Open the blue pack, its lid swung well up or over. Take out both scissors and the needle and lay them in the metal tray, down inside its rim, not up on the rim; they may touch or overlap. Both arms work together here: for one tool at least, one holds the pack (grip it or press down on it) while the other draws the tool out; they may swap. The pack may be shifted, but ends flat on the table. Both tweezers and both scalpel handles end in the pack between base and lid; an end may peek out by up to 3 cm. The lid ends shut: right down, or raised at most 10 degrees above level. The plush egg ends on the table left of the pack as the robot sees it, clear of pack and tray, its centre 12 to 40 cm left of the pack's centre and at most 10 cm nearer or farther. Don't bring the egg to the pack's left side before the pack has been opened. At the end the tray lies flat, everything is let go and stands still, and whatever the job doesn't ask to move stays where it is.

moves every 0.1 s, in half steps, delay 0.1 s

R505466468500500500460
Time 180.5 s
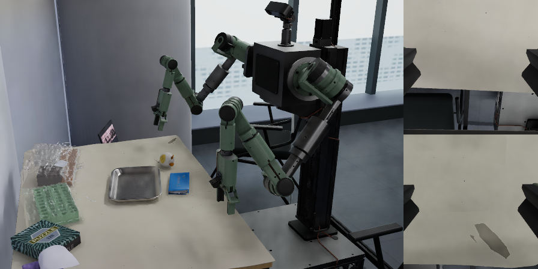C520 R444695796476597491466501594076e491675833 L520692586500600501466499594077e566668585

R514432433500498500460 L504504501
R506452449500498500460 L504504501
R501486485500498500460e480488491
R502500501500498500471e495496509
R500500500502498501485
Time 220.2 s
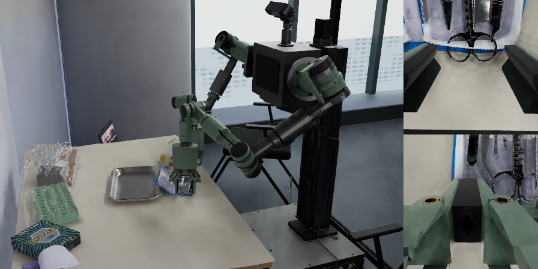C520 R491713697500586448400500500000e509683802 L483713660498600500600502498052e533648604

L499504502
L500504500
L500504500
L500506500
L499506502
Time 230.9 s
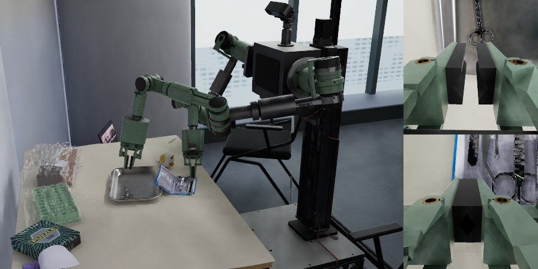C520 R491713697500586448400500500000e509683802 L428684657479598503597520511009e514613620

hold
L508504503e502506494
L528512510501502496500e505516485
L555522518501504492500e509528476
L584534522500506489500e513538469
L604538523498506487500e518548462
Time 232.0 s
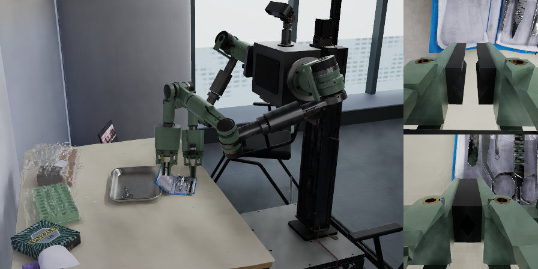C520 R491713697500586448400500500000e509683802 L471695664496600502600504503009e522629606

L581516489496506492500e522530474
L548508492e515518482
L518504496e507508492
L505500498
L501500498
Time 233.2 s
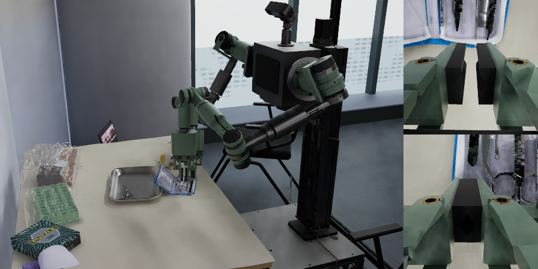C520 R491713697500586448400500500000e509683802 L483701662499600500600501500009e527636602

L503522499
L503518499
L501518498
L500516500
L502514501
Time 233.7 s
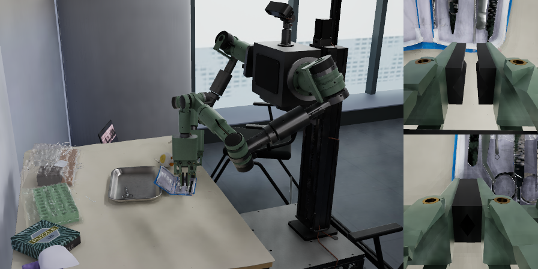C520 R491713697500586448400500500000e509683802 L483705662499600501600501499009e528638602

L503514499
L501512498
L500510500
L500510500
L502510501
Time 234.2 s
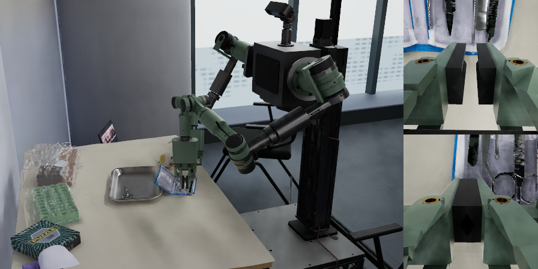C520 R491713697500586448400500500000e509683802 L483708662499600501600501499009e529640601

L502508501
L501506498
L501506498
L500506500
L500504500
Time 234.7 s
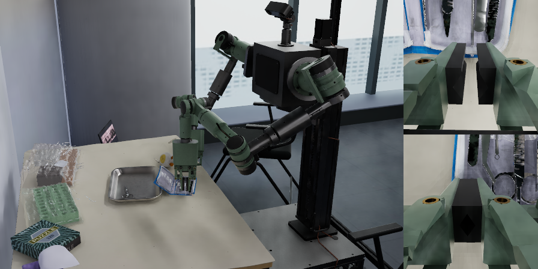C520 R491713697500586448400500500000e509683802 L484710662499600501600501499009e530641601

L500504500
L500506500
L500506500
L500506500
L500504500
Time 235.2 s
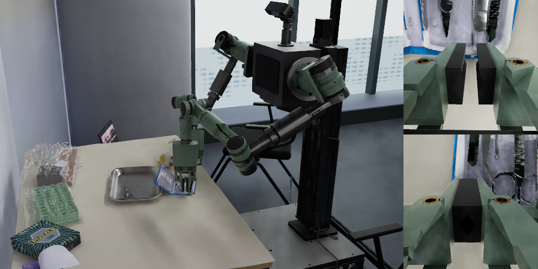C520 R491713697500586448400500500000e509683802 L484711662499600501600501500009e530641601

L500504500
L500504500
L500506500
L500506500
hold
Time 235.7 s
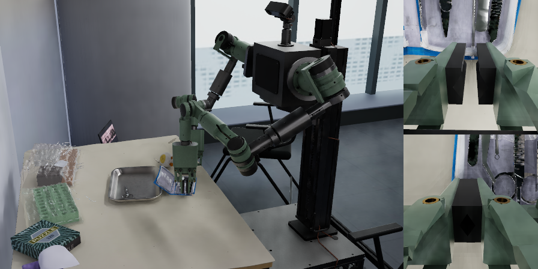C520 R491713697500586448400500500000e509683802 L483712662499600500600501500009e530642601

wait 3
L498502499
L499504497
hold
L500504500
L500504500
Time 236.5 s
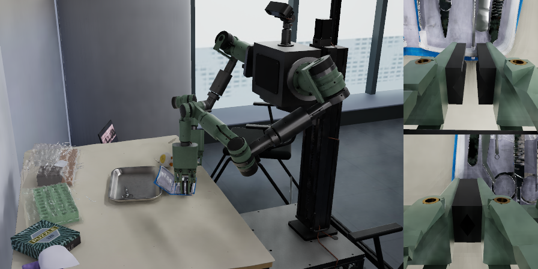C520 R491713697500586448400500500000e509683802 L483713662499600500600501500009e530642601

L500504500
hold
L500504500
L500506500
L500506500
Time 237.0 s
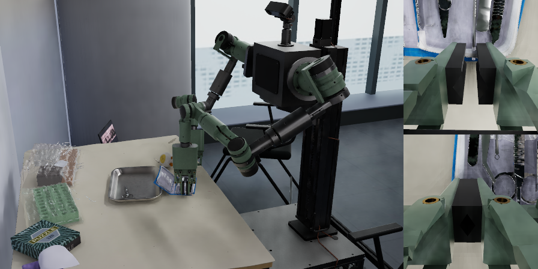C520 R491713697500586448400500500000e509683802 L483714662499600500600501500009e531642601

L500500500
L500500500
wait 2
L500500500500500500495
L500500500500500500495
L500500500500500500495
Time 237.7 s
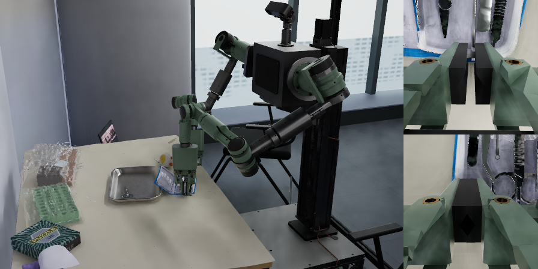C520 R491713697500586448400500500000e509683802 L483714662499600500600501500000e531642601

hold
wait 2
L501492496500500500505
L501484492
L499472478
L500462466
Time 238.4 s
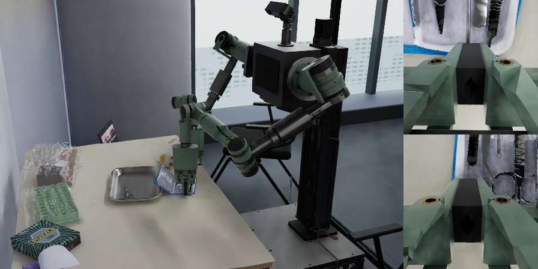C520 R491713697500586448400500500000e509683802 L485713660500600500600500500000e530641599

L499438457
L497420454
L497428467
L498442482
L498424493
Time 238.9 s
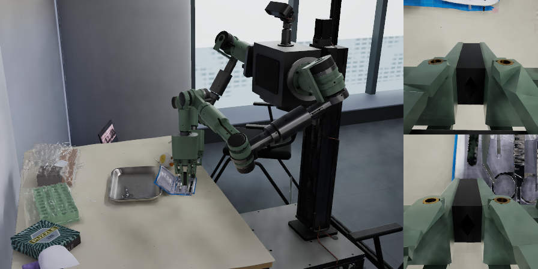C520 R491713697500586448400500500000e509683802 L484696651500600500600500500000e529634593

L498400499
L497436501
L497482501
hold
hold
